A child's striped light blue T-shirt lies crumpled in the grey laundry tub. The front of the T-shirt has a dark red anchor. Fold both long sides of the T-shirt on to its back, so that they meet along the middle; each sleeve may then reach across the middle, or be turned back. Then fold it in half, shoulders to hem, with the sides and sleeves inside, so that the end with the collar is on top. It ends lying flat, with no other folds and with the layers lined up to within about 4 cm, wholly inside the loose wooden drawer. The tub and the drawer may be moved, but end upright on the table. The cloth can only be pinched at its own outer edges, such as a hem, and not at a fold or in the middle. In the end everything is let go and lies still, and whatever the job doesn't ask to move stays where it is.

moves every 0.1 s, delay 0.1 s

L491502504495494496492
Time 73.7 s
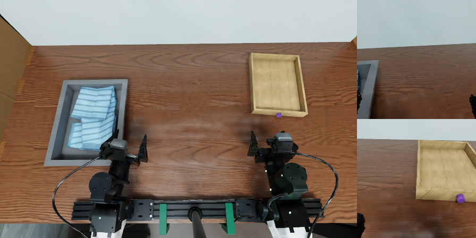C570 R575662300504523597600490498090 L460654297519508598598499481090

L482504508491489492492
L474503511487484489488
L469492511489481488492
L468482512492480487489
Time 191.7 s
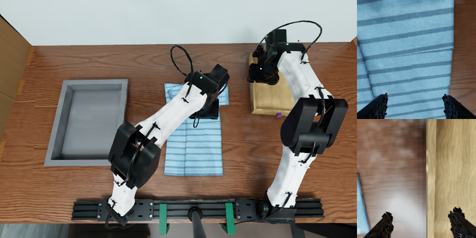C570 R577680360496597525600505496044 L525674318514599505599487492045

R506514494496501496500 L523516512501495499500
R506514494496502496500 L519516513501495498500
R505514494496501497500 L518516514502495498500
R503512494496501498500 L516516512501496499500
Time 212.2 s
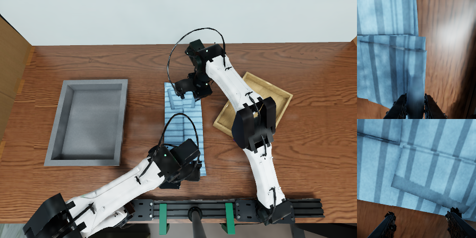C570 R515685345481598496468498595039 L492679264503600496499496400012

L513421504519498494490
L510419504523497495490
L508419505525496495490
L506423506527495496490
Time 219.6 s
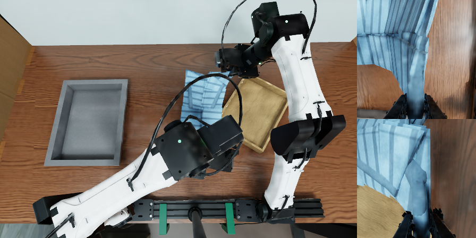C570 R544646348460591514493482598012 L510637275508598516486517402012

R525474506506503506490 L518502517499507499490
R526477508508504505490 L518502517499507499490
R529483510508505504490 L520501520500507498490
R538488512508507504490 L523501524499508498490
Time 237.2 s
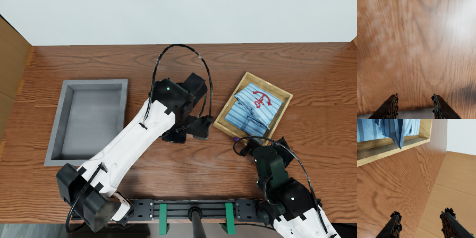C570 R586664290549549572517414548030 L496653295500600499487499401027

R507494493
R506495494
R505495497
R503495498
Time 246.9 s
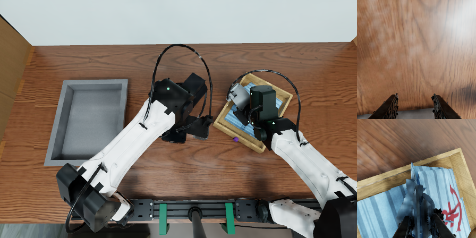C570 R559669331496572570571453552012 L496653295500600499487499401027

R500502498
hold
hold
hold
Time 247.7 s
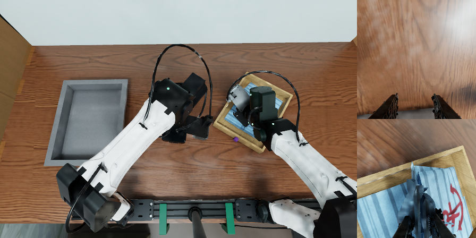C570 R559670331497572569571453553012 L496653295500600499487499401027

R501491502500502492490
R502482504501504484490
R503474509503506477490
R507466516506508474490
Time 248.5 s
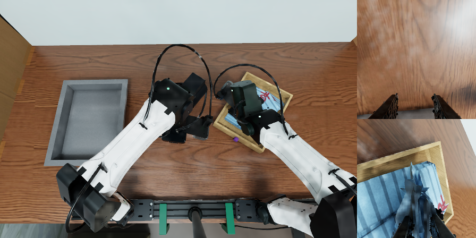C570 R560663333523569568555433550012 L496653295500600499487499401027

R507483507504504492490
R503486506503503495490
R501487507503502497490
R499487507503501498490
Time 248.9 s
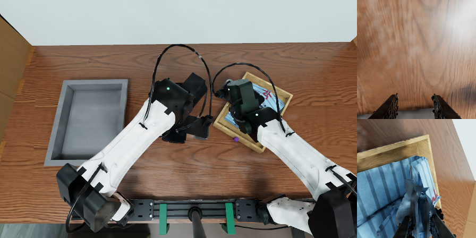C570 R562661334531566568551428547012 L496653295500600499487499401027

R499490505
R499495503
R499498501
hold
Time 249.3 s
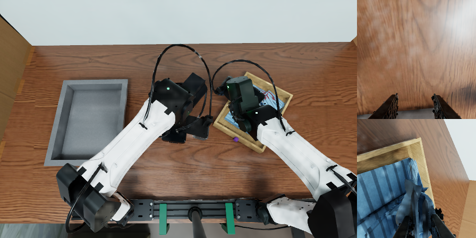C570 R562659335533564570550426545012 L496653295500600499487499401027

hold
hold
hold
hold
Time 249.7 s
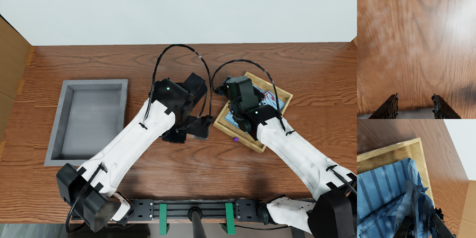C570 R562658335533564570550426545012 L496653295500600499487499401027

hold
hold
hold
hold
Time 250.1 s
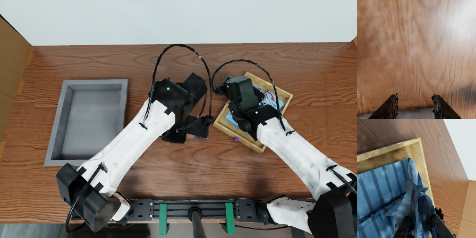C570 R562658335533564570550426545012 L496653295500600499487499401027

hold
hold
hold
hold
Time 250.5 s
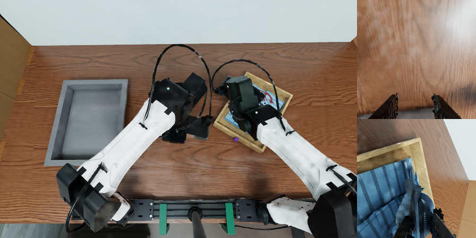C570 R562658335533564570550426545012 L496653295500600499487499401027

hold
hold
hold
hold
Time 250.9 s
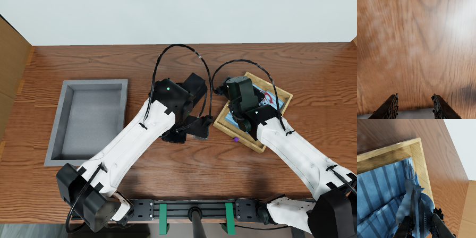C570 R562658335533564570550426545012 L496653295500600499487499401027

hold
hold
hold
hold
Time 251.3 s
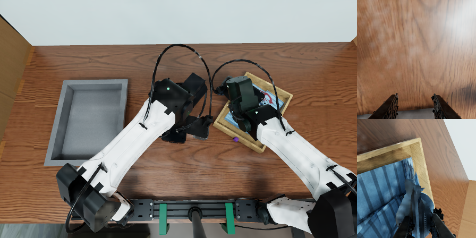C570 R562658335533564570550426545012 L496653295500600499487499401027

hold
hold
hold
hold
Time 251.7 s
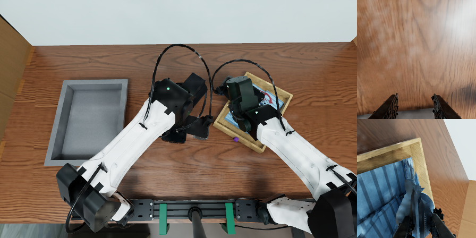C570 R562658335533564570550426545012 L496653295500600499487499401027

hold
L506503503504505495500
L511506506509509489500
L514509505511513485500
L513508502511515485500
L514508502510516485500
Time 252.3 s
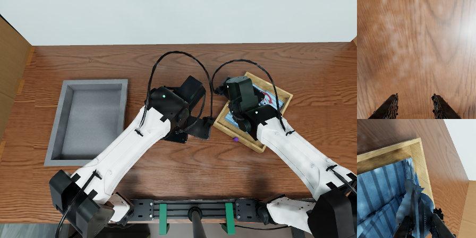C570 R562658335533564570550426545012 L500656298512599510480512403027

L513510502510516485500
L513511502510516485500
L513511502510516485500
L513511502510517485500
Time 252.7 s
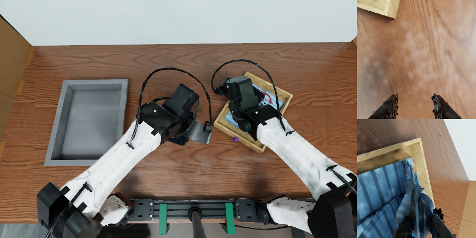C570 R562658335532564570550426545012 L506659301531593521470530410027

L513511502510517485500
L514511501510517485500
L515511500510517484500
L515511500510517484500
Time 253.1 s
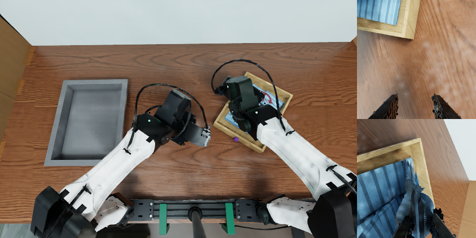C570 R562658335532564570550426545012 L511663304551582527464549420027

L515512500510518484500
L515512500511518484500
L515515499510518485500
L515520497508518486500
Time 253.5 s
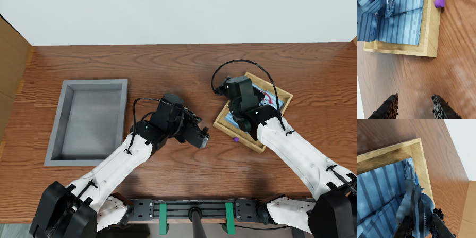C570 R562658335532564570550426545012 L517664309570565531465569436027

L515523497507517486500
L515522498508517486500
L514522497507517486500
L512521496506517487500
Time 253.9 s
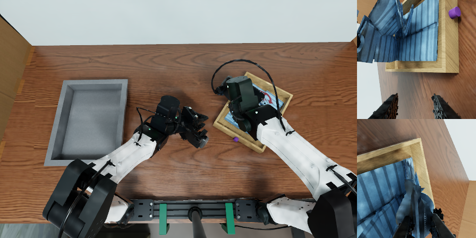C570 R562658335532564570550426545012 L523667312584546527469583454027

L510520495504515489500
L508518494503513491500
L504514493501509494500
L502513493500507496500
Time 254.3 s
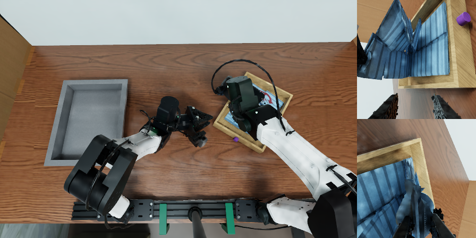C570 R562658335532564570550426545012 L528671314593532519475591466027

L502511496501507495500
L502513498501507495500
L502514499501506495500
L504511500502506494500
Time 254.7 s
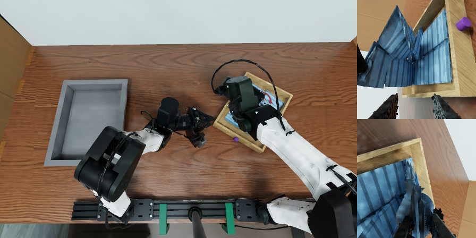C570 R562658335532564570550426545012 L530673314596526514479593471027

L503508500501505496500
L501507500499503498500
L500501502
L499500504
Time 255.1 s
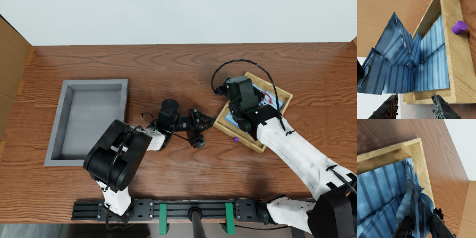C570 R562658335532564570550426545012 L531675313597522510481595474027

L499501504
L499501504
L499501503
L500501502
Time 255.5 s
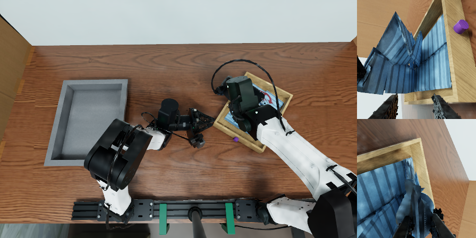C570 R562658335532564570550426545012 L531675313597521510482595474027

hold
hold
hold
hold
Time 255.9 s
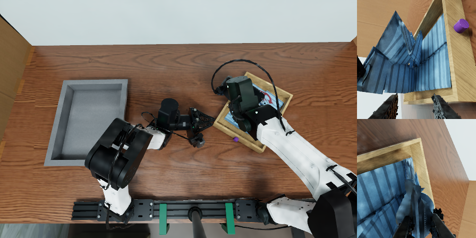C570 R562658335532564570550426545012 L531675314597521510482595474027

R507493510495499501490
R514485521490497502490
R516481526490496504490
R520482529489495504490
R519486530487493504490
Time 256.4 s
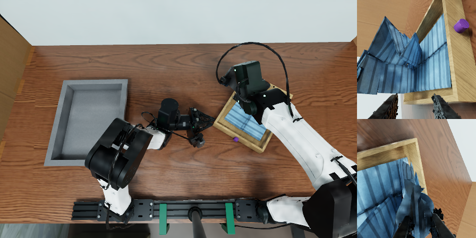C570 R565653341530571563551432553012 L531675314597521510482595474027

R517489529489493504490
R518492530491492504490
R520494532491492503490
R519497529492493503490
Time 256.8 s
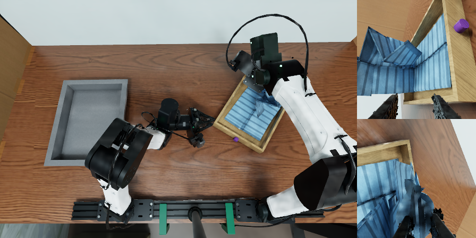C570 R571649351525580555550441563012 L531675314597521510482595474027

R520502530493494502490
R521505532494494502490
R521506529495495501490
R523512528496495501490
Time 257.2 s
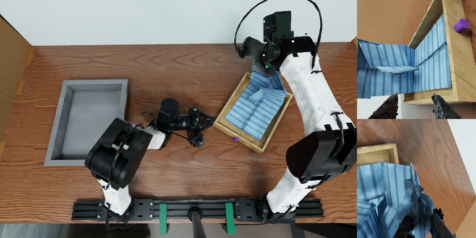C570 R577648361522584550549446569012 L531675314597521510482595474027

R523515529497495500490
R521515525497496500490
R521523523497497500490
R521527524498497499490
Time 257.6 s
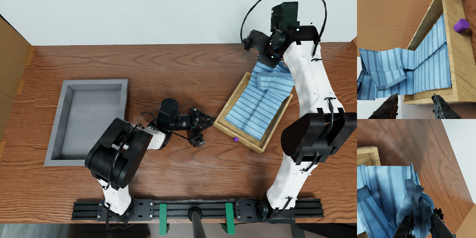C570 R583651371520585549546448572012 L531675314597521510482595474027

R517523517
R517527516
R517529516501499500490
R518534519502499500490
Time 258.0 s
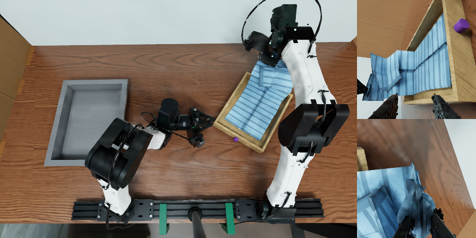C570 R587658378520585549544447572012 L531675314597521510482595474027

R519542514
R515540504496499500529
R511533497494499500529
R508522494495500500520
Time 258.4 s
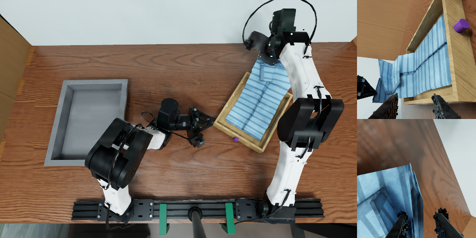C570 R590665384521582553544444570029 L531675314597521510482595474027

R507516495496500500500
R507516495496500500500
R507516495496500500500
R507515495497500501500 L500492497497497507500
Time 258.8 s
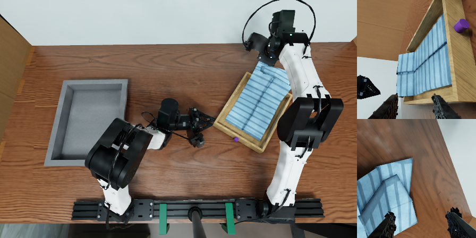C570 R590666384521583552543444571039 L531675314597521510482595474027

R505512496 L500484495493494514500
R499494490 L504470497498493516500
R493477483500501501500 L512458503505493513500
R491468482 L512467504506494511500
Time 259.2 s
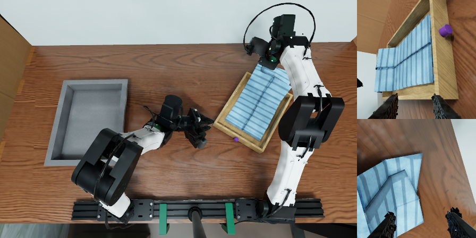C570 R592671381520585548544448573039 L530674311592538510469586459027

R496459476504508503500 L514481503502493515500
R502455472507515505500 L518488504499492518500
R507464467507520508500 L524488506499491519500
R511473466506524509500 L525488509499490520500
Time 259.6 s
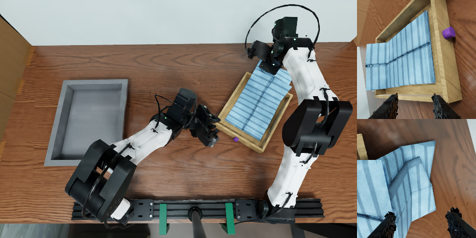C570 R592668373520587544550452572039 L535670311582555512456576453027

R515480466505526509500 L523497510497488521500
R518482467505527509500 L521507510495488522500
R517482466506527509500 L519513510494488522500
R517481466506527509500 L518513511494488522500
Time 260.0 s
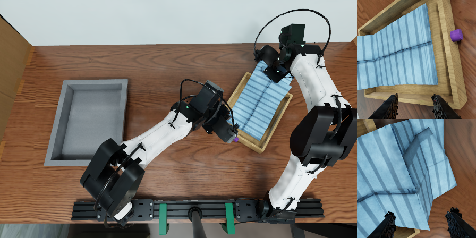C570 R596669362521590538570458558039 L543669313566574513444561444027

R517480467507527509500 L517514512495488522500
R516481468507527509500 L515515512495488521500
R515482467506527509505 L512517511495488521500
R514484467505527510505 L510519511495489521500
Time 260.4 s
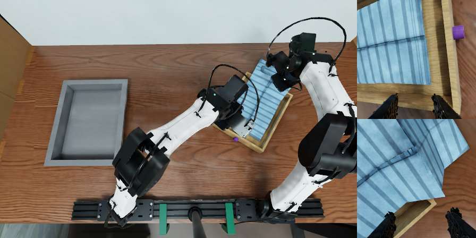C570 R602670350523592533586465538041 L548674316544589511437539433027

R514485467506526510500 L510520511495489521500
R514485468506526510500 L511520510495490521500
R513485468506526510500 L508514507498493514500
R512486468506526510500 L507507505501496506500
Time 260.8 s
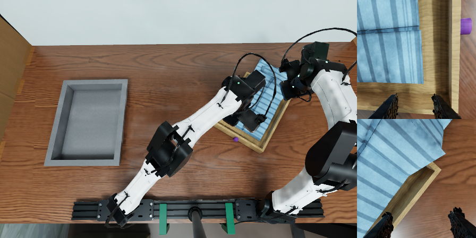C570 R607671339522594526595474514044 L551680319520598505437517424027

R512487468505525510500 L502499500502498502500
R512488467505525510500 L501496498
R512488468505525509500 L500498496
R511489468505525509500 L499498495
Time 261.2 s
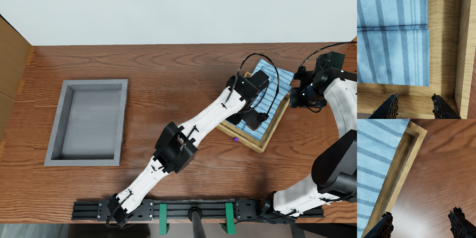C570 R613672328519596521598483489044 L552681321517598506439516422027

R510489471505524508500 L499498495
R508489475505521507500 L500498496
R506488479505518506500 L500495498
R502487487505512504500 L500494499
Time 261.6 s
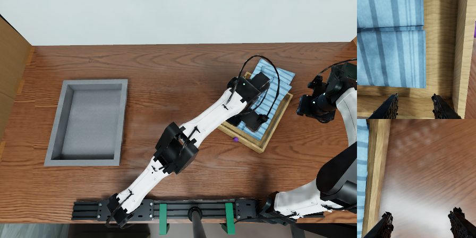C570 R617673319515597518594492467044 L552683319516599506439514422027

R502487489504510503500 L500494500
R501488490504509503500 L501492501
R502488489503509502500 L501492501
R502488489503508502500 L501495500
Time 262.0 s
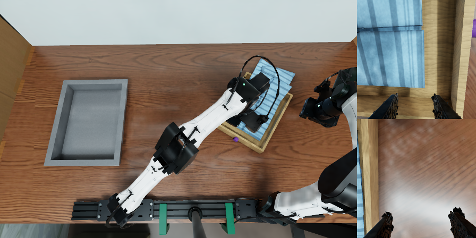C570 R618673315512598517590496457044 L552682319516599506439514422027

R502487490504507501500
R502487490504507501500
R502487491504507501500 L500502500
R501487494503506500500
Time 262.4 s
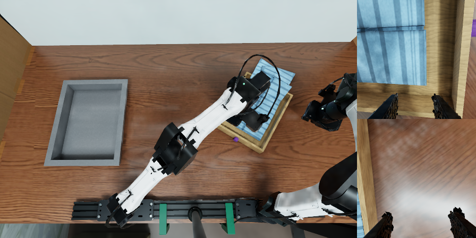C570 R620674312510598516587499451044 L552681319516598507439516422027

R499488496503504500500
R498487497503503499500
R498487498503502499500
R499487498503502499500
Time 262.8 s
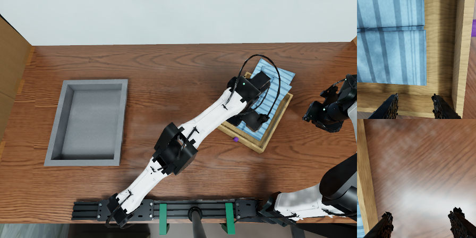C570 R620674311510598516586500449044 L552681319516598507439516422027

R499487498503502499500
R499489499503501498500
R499494499 L500502500
R500498499 L499503499
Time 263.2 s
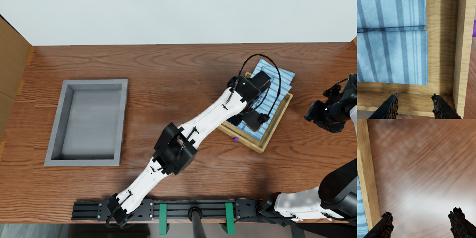C570 R620670311511598519585500448044 L552680320517598507439516422027

L499504499
L499504499
L499504499
L499504499
L499504499
L499504499
L499504499
L499504499
L499504499
L499503499
L500502500
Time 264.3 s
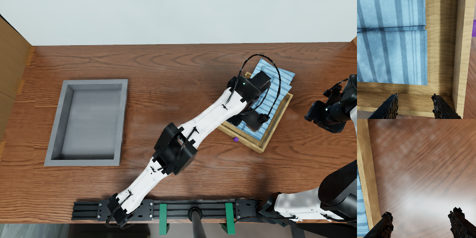C570 R620670311511598519585500448044 L552680319517598507439516422027

hold
hold
L503512499500497500500
L506521497500495500500
L505525495499494501500
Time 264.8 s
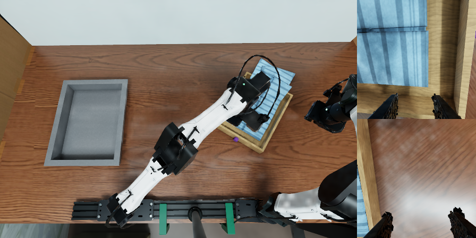C570 R620670311511598519585500448044 L553683320517598507440516422027

L503520495500495501500
L502517498500496501500
L498513500500497502500
L499510502
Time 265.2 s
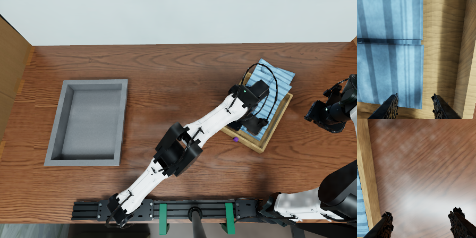C570 R620670311511598519585500448044 L554689318516598506443515419027

L498512501
L497513500
L497512500
L498510501
